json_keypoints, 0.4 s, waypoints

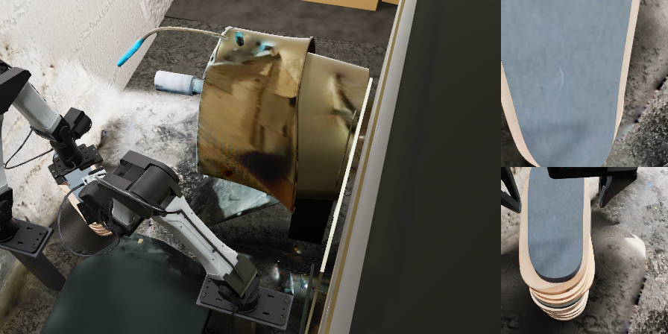R 193 155 322, 55 61 -57, 75 -66 2, 97. L 277 292 255, 9 4 -100, 78 -62 4, 97. Camera -325 -416 1410, 55 16 -82, 28 -96 0
{"right": {"points": [127.3, 82.5, 390.6, 149.2, 194.2, 320.7, 237.4, 116.8, 323.3]}, "left": {"points": [266.6, 286.7, 374.1, 322.7, 255.2, 257.1, 231.2, 328.4, 252.3]}}

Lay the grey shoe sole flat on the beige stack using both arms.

{"right": {"points": [127.2, 80.5, 396.0, 147.8, 192.9, 326.4, 236.6, 114.9, 327.2]}, "left": {"points": [256.0, 283.3, 399.6, 305.3, 251.8, 279.4, 212.6, 324.4, 280.0]}}
